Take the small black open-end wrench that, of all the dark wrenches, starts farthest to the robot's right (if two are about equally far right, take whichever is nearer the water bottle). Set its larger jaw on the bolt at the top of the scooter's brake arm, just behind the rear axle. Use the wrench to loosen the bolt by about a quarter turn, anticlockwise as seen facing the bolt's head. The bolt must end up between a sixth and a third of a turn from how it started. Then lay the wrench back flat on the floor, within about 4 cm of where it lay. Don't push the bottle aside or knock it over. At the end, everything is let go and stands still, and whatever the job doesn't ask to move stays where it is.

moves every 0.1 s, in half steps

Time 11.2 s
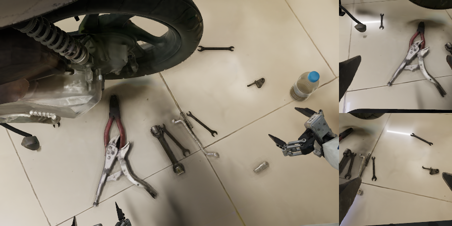C575 R572779326443559557571501570102e661683223 L456774270472555579594499533102e498701127

R491510527498500499490
R480522552499500497490
R474522568499500497493
R483516541
R483516541500502500489
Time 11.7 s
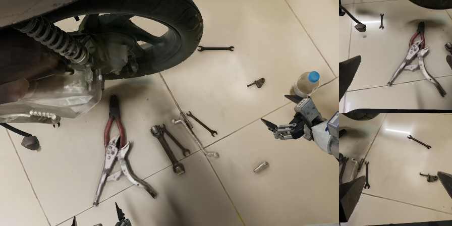C575 R569782336444561556572501570093e659692231 L456774270472555579594499533102e498701127

R479528550498502499489
R476528564499500497492
R485516542
R485518542499500497490
R479530550496502498490
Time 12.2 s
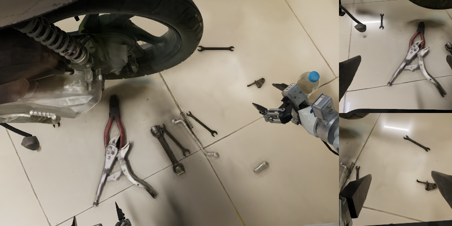C575 R564789349446563556572501569077e654702242 L456774270472555579594499533102e498701127

R476530564498502499493
R484520539
R485522537499500497489
R480532548497500496489
R475534561497502496493
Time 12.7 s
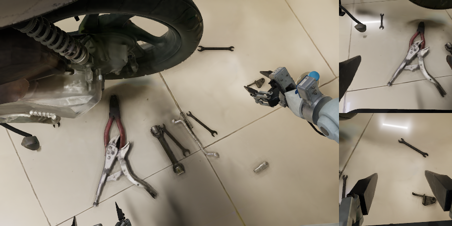C575 R559796361448565555573500568063e647711252 L456774270472555579594499533102e498701127

R486522540
R485522537498500499489
R480534548498500499489
R476536560498502499493
R485524537
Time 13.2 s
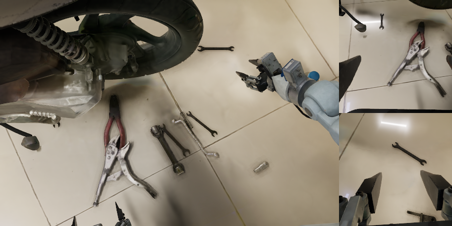C575 R554802372449566555573501568053e639717261 L456774270472555579594499533102e498701127

R487524538499500497489
R482536547497500496489
R477538558497502496493
R486524536
R486528536
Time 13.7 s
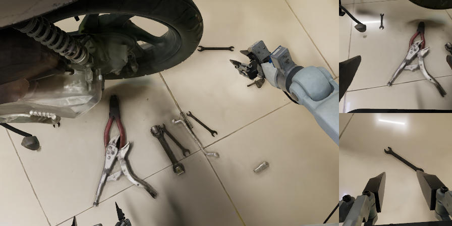C575 R550809384451568554574500567043e628722271 L456774270472555579594499533102e498701127

R482540547496500498500
R480540552
R487524538
R492524528499502497500
R492526525
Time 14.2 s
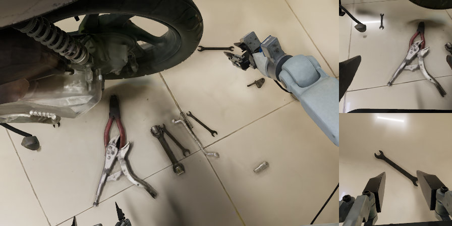C575 R547817393452569554574500567043e618724280 L456774270472555579594499533102e498701127

R488522523498500499500
R493520519
R494516517
R494514512
R494512511499500497500
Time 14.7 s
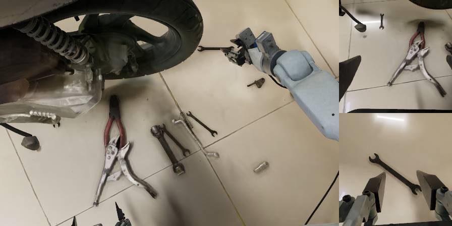C575 R545821398452570553574500567043e612724285 L456774270472555579594499533102e498701127

R495510509
R493510510
R495512509
R495508504
R497504501
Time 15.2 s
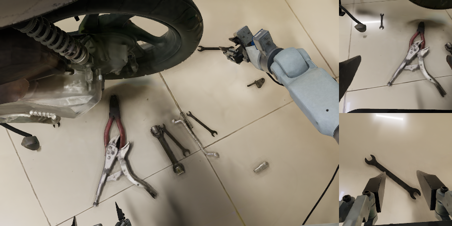C575 R544823400453570553575500567043e609724288 L456774270472555579594499533102e498701127

hold
hold
hold
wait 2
R499516502
R500530504
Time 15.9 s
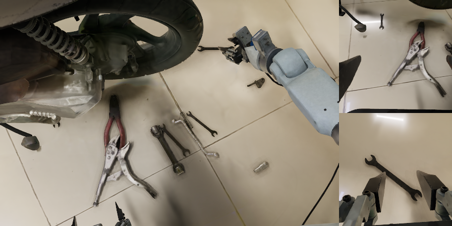C575 R543824400452570553574499567043e607724288 L456774270472555579594499533102e498701127

R502534501
R505528503
R504522502
R504516502
R502514501498500499489
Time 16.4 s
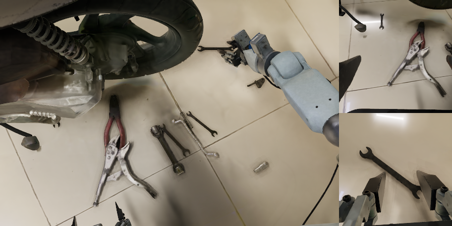C575 R544830401453570553574500567041e602724291 L456774270472555579594499533102e498701127

R502514501498500499489
R502514501500500500493
R503510499
R503508499
R500506500
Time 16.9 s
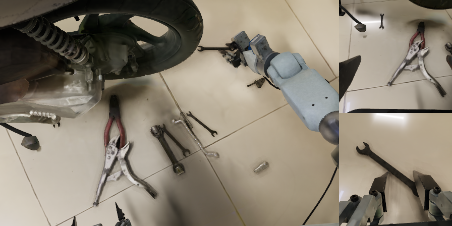C575 R544832401453570553574500567033e600724293 L456774270472555579594499533102e498701127

R500504500500500500468
R501504498500500500468
R504504497498502499480
R504504497498502499494
R504504497498500499494
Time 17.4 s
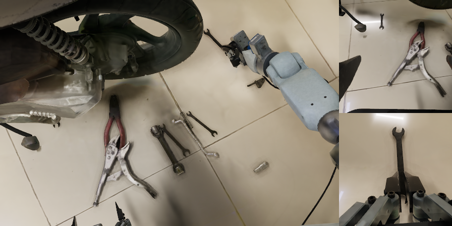C575 R543832401453570553574500567008e599724293 L456774270472555579594499533102e498701127

R502504496500500500494
R504504497
R504504497
R504504497
R504504497
R504504497
R502504496
R502504496
R504502497
R501502498
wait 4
R508474472491508504494
R513448444484514510494
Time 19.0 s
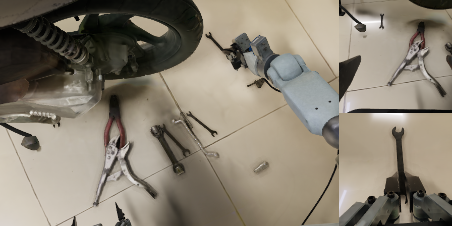C575 R546832396455573551578505563008e604725288 L456774270472555579594499533102e498701127

R504426441483518516493
R482410457483520520493
R471408460484522521493
R477412461483524520493
R470416458480524521493
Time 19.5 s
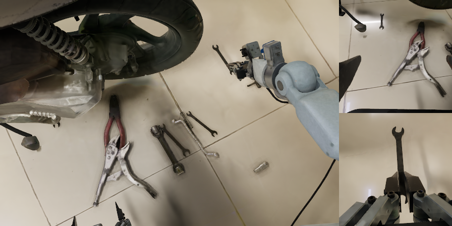C575 R545817379454578543587528541008e617728270 L456774270472555579594499533102e498701127

R466414462483524520493e511506452
R466416462483524520493e536490474
R467420458482522518493
R466422457482520518493
R458422456481522519494e523492485
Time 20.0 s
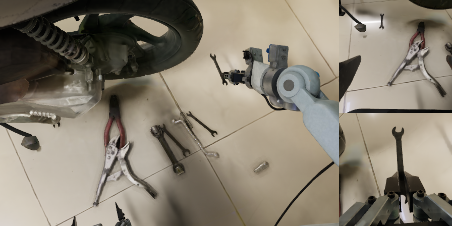C575 R538802365451579537587548512008e622728261 L456774270472555579594499533102e498701127

R459424461482522518494e507500479
R457422462482522518494
R453420464481524519493
R452420466481526519494e490506484
R452420471481526519494e505498498
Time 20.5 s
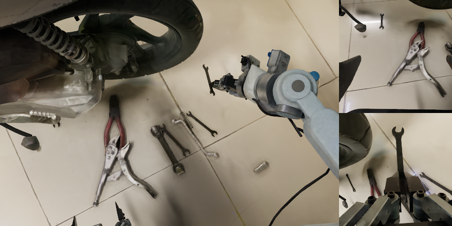C575 R529787352447579531578560481008e619730254 L456774270472555579594499533102e498701127

R452426466480522517494
R446426465479524518494
R443424471480526521494e479508496
R442424477480526521494e479508505
R442428477480522517494
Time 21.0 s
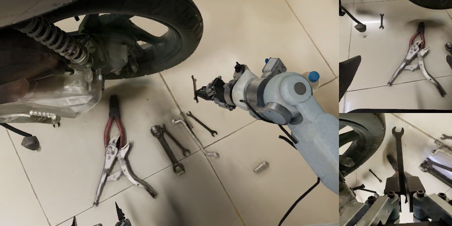C575 R517773342442577525561562451008e614732252 L456774270472555579594499533102e498701127

R430424482478524520494
R428422487478524520494
R428426496478524520494e472506537
R426428504480526521494e481502549
R434440515483522516494
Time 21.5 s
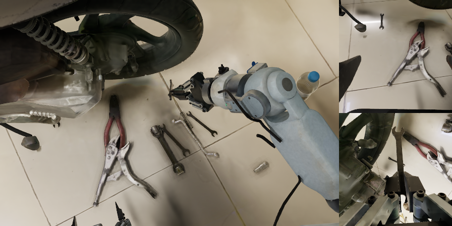C575 R500759339436573522537556426008e604735256 L456774270472555579594499533102e498701127

R429444520482520518494
R449458521486516513494e481498546
R454468528487514511494e496492556
R460474538488516510494
R457472536487516511494
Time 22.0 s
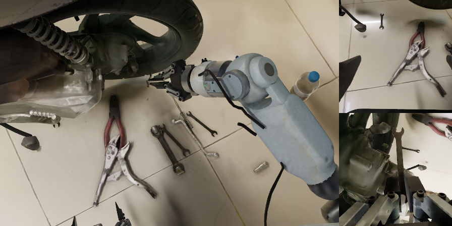C575 R487753344432570522520547414008e596735265 L456774270472555579594499533102e498701127

R471476521494508508494e501490541
R480480526495508506494e520486549
R487488529494508503494
R482486527495508506494
R484484523496508507493
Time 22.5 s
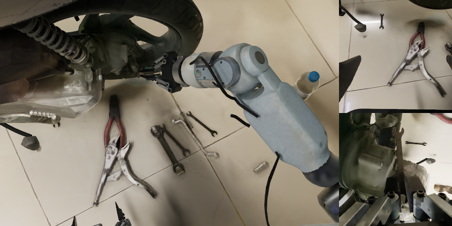C575 R483752348430568521512541410008e594734271 L456774270472555579594499533102e498701127

R487482520496506507493e505492525
R490482520495506504493e511490531
R493488521497506501493
R486486518498504504493
R487484516497504505493
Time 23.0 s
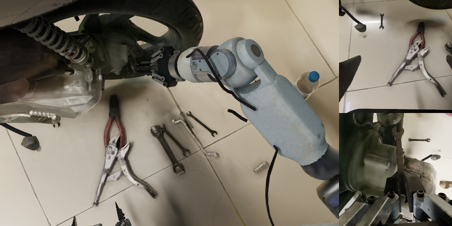C575 R480751351429567521508537408008e593733275 L456774270472555579594499533102e498701127

R492484512
R497484510e504496509
R498484508e506496510
R500486509
R498486508
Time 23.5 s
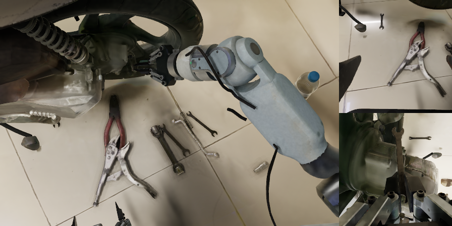C575 R479751352428566521507537407008e593733276 L456774270472555579594499533102e498701127

R500486509
R500490504
R501492503
R499494502
hold
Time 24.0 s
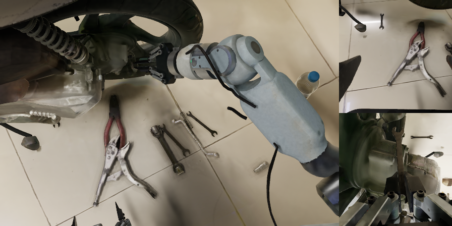C575 R479749352428566522506537407008e593733276 L456774270472555579594499533102e498701127

hold
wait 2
R497498514497502501493
R493496526
R492498529495502502493
R493500514
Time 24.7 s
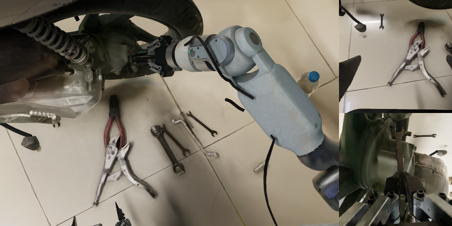C575 R478748357428566521505535407008e591732279 L456774270472555579594499533102e498701127

R494500512496500500493
R492500512
R493500514496500500493
R494502511493500501493
R494502512493500501493
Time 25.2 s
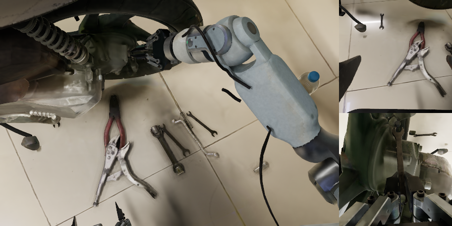C575 R477748360428567518505532405008e589730283 L456774270472555579594499533102e498701127

R494504512491500500493
R494504508494500499493
R497504505
R498504499
R498504499
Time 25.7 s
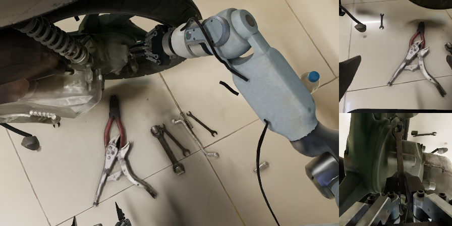C575 R477748361428567517505529404008e587729285 L456774270472555579594499533102e498701127

hold
hold
hold
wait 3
R498504499500502500493
R497508501500504500493
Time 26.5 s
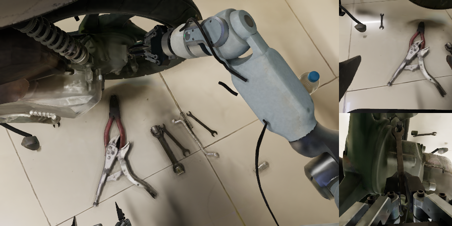C575 R476749361428567517504529404008e587730285 L456774270472555579594499533102e498701127

R498512499
R500514500
R500514500
R500514500
R500512500
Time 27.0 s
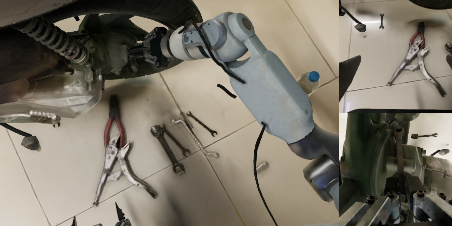C575 R476752362428567517504529404008e586730284 L456774270472555579594499533102e498701127

R500510500
R500506500
hold
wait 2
R501504494511500501493
R500504487520498501493
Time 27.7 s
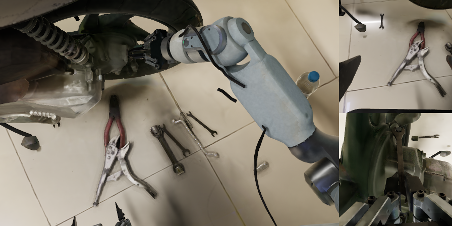C575 R476753361428566520504533406008e588731281 L456774270472555579594499533102e498701127

R501508480529496501493
R503508477536494500494
R506512476536496500494e560506461
R506514476536498500494e563502465
R506516476536498500494
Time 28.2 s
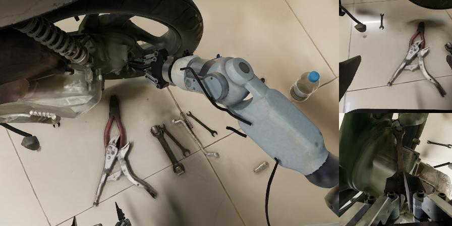C575 R476756356426556537505560421008e599733270 L456774270472555579594499533102e498701127

R505516478536500500494
R506518480536500500494
R506520480536500500494e542496467
R505522482535500502494e538494475
R505524482536500500494
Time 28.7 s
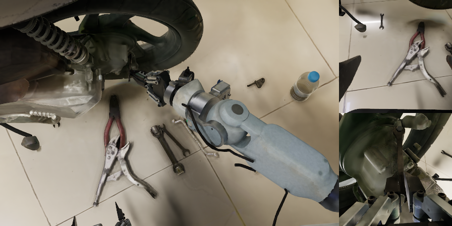C575 R476760351425539554504583445008e607734260 L456774270472555579594499533102e498701127

R504526484534500500494
R503526486533500501494
R504528488535500502494
R503530490536500500494
R502530492534500500494
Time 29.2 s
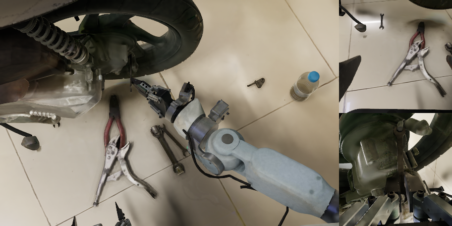C575 R477766348425518563502597475008e609734255 L456774270472555579594499533102e498701127

R501530494533500501494
R502530496533500501494e485502515
R501532498534500500494e480504521
R500532500536500500494
R501532503536500500494
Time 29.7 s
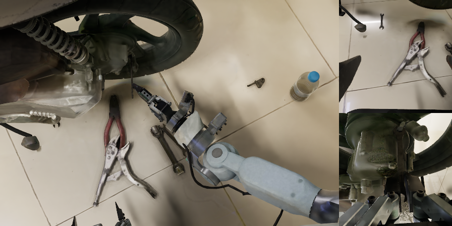C575 R477771347424497565499600504008e604735257 L456774270472555579594499533102e498701127

R501522503519500498494
R500520504516500499494
R500518504522500500494e466502530
R499520506522500500494e465500533
R500514504512500499494
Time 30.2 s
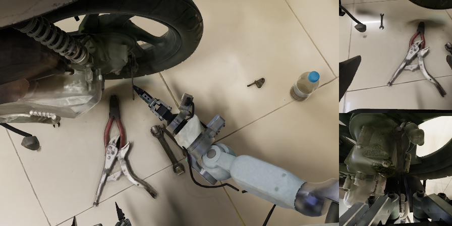C575 R477776348424482563498597525008e595736263 L456774270472555579594499533102e498701127

R499512506512502499494
R499512506516502499494
R499516506519500498494
R501514507518500500494e457496534
R499510506510500498494e475496526
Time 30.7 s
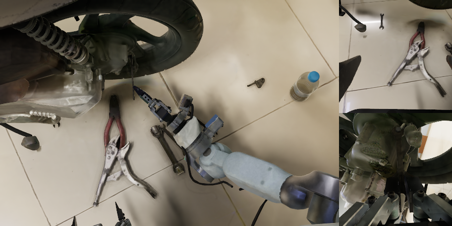C575 R477778349425474561497593537008e587736267 L456774270472555579594499533102e498701127

R498506504
hold
hold
hold
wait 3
R501492498488500501494
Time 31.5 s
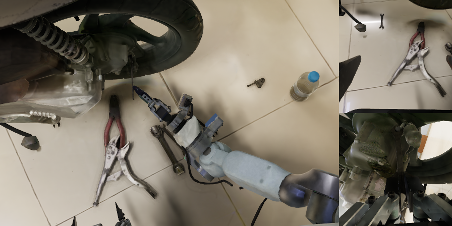C575 R476779349424475561498593536008e588735268 L456774270472555579594499533102e498701127

R502484496476500499494
R504482488478500500494
R506482485484502501493
R506486480490500502493
R506490476494500503493e526496498
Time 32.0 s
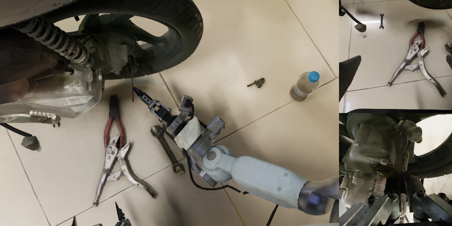C575 R477776347425486564500598522008e599735264 L456774270472555579594499533102e498701127

R506494471e522496498
R501494462
R522500453503496490493
R542508445507494481493
R545506447507494481493
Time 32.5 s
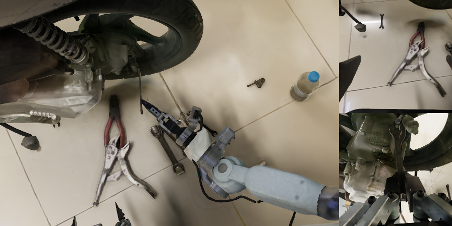C575 R482777338423490563507597523008e608733263 L456774270472555579594499533102e498701127

R546508454506494480493
R556508461508494480493
R557510469507494481493
R555514481506492480493
R559516495507492479493
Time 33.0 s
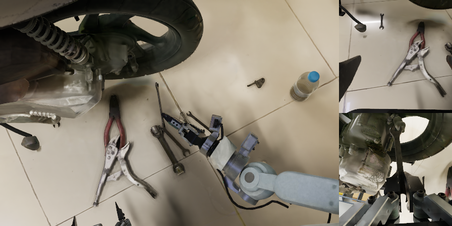C575 R498783331419504558526592530008e626725264 L456774270472555579594499533102e498701127

R560516502508494480493e548470498
R554518508508494480493e541474499
R557520520507494479493
R556518527508494480493
R551516528508494480493
